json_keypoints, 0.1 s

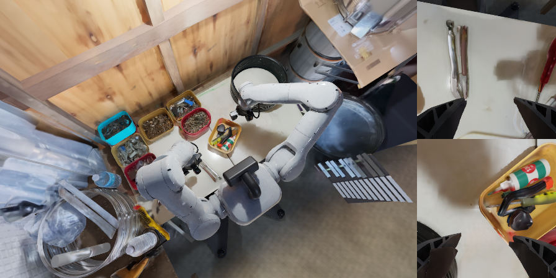R 346 -257 173, 1 5 -100, 12 99 5, 64. L 235 121 134, -13 -2 -99, -18 98 0, 56. Camera 27 151 1258, 26 -16 -95, -53 -85 0
{"right": {"points": [344.3, -263.0, 293.3, 340.6, -299.0, 171.4, 350.6, -215.7, 175.5]}, "left": {"points": [250.8, 124.3, 253.3, 227.9, 158.7, 134.5, 241.7, 84.1, 134.4]}}

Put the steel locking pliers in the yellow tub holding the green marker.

{"right": {"points": [329.9, -298.3, 302.1, 323.3, -329.9, 179.3, 342.2, -249.3, 185.5]}, "left": {"points": [251.0, 124.4, 253.3, 228.0, 158.8, 134.4, 241.9, 84.2, 134.4]}}
